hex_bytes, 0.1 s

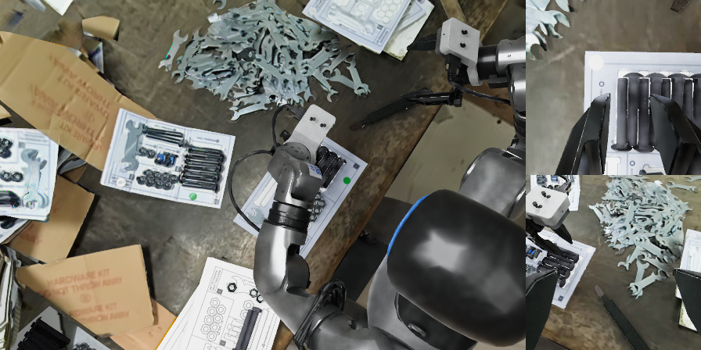R 234 755 312, -81 57 12, 19 6 98, 82. L 87 920 232, 29 87 40, 83 -3 -55, 29. Camera 968, 0 98 19, 100 0 0

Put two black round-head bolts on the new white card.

8008008008008008000008027FB7FE800800800A90
